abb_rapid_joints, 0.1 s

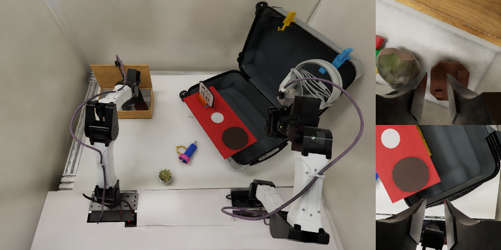R joints -9 53 82 -74 -8 -7, 193 -316 307, 71 2 -71, 3 -100 0, 29. L joints -8 126 97 -31 -17 -27, 513 266 51, 52 23 -82, 39 -92 0, 30. Camera -180 5 950, 52 -2 -86, -2 -100 2
T_ROB_R: MoveAbsJ [-9.2,53.2,81.6,-74.3,-7.7,-7.4], vmax, fine, tool0;
T_ROB_R: g_MoveTo 29.3;
T_ROB_L: MoveAbsJ [-8.1,126.1,97.4,-31.2,-17.4,-26.5], vmax, fine, tool0;
T_ROB_L: g_MoveTo 30.2;

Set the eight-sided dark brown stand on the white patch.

T_ROB_R: g_MoveTo 30.2;
T_ROB_L: MoveAbsJ [-8.2,125.9,97.2,-31.2,-17.2,-26.4], vmax, fine, tool0;
T_ROB_L: g_MoveTo 30.1;
